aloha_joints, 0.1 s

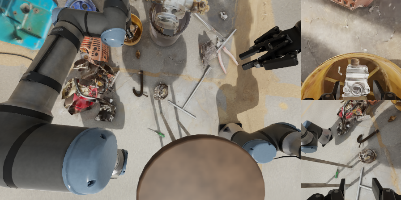R joints -70 -87 -96 -94 136 -44, 400 -211 374, -33 65 -68, 74 -27 -61, 44. L joints -100 -124 -88 -60 93 -125, 635 189 46, -1 6 -100, 91 42 1, 54. Camera 343 94 761, -12 -2 -99, -6 -100 3
[-1.742, -2.162, -1.527, -1.043, 1.625, -2.182, 0.61, -1.229, -1.526, -1.677, -1.644, 2.380, -0.760, 0.51]

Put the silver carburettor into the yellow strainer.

[-1.738, -2.076, -1.459, -1.197, 1.625, -2.178, 0.61, -1.229, -1.526, -1.677, -1.644, 2.380, -0.760, 0.50]
